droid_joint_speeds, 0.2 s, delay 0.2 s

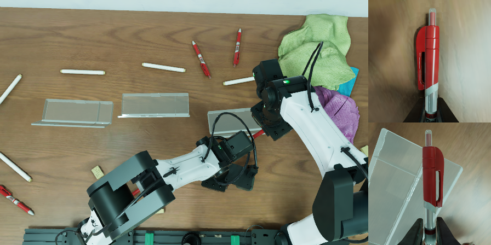R joints 14 99 72 -64 10 70, 304 -207 113, 3 -17 -98, -84 -54 7, 11. L joints -58 114 67 -34 12 48, 177 -84 15, -8 -24 -97, -97 26 1, 11. Camera 37 40 930, 32 -2 -95, 1 -100 2

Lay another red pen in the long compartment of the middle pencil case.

[0.00, 0.00, 0.00, 0.00, 0.00, 0.00, 1.00, 0.17, -0.38, 0.32, -0.70, 0.03, 0.15, 1.00]
